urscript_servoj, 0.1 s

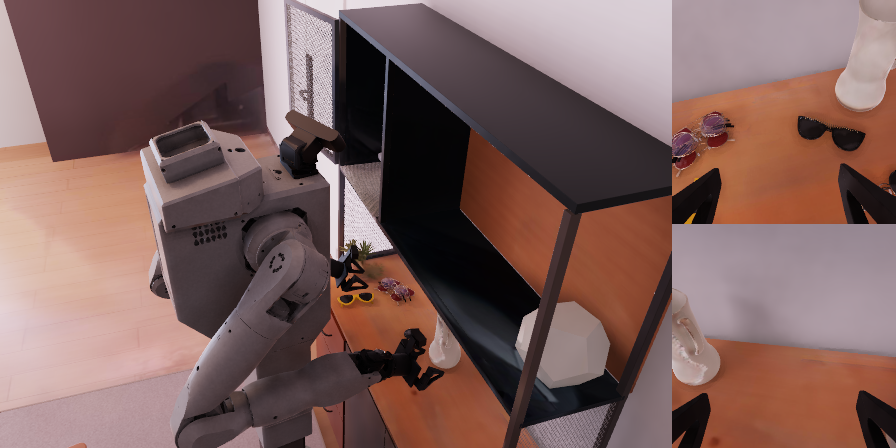R joints 44 -3 -3 133 -4 -20 1, 366 -238 303, 93 2 -36, 2 -100 0, 89. L joints -37 15 1 -125 3 25 12, 390 216 249, 84 -25 -49, -32 -94 -7, 73. Torso joints -65. Base. Head 17 58. Camera -331 -1142 1521, 34 75 -56, 91 -42 0
servoj([0.7647, -0.0592, -0.0454, 2.3143, -0.0694, -0.3524, 0.0106]) # right
rq_move(2) # right
servoj([-0.6500, 0.2640, 0.0137, -2.1871, 0.0441, 0.4408, 0.2014]) # left
rq_move(47) # left
set_torso([-0.065])
set_base([0.000, 0.000, 0.0000])
set_head([0.3035, 1.0043])

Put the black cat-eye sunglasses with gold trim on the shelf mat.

rq_move(3) # right
servoj([-0.5836, 0.3463, -0.0267, -2.1358, 0.0256, 0.4747, 0.2778]) # left
rq_move(45) # left
